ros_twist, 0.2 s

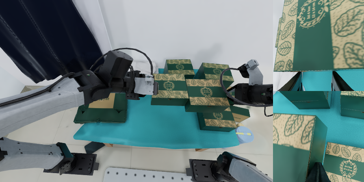R 243 -307 216, 49 34 -80, 19 -94 -28, 0. L 272 -14 211, 39 -70 -60, -84 0 -54, 36. Camera -22 6 623, 55 5 -83, 5 -100 -3

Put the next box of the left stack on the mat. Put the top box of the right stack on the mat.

right_twist: {linear: {x: -0.045, y: 0.091, z: -0.088}, angular: {x: 0.01, y: 0.07, z: -0.02}}
right_gripper: {position: 0.000}
left_twist: {linear: {x: -0.047, y: 0.085, z: -0.081}, angular: {x: 0.14, y: 0.01, z: 0.08}}
left_gripper: {position: 0.036}
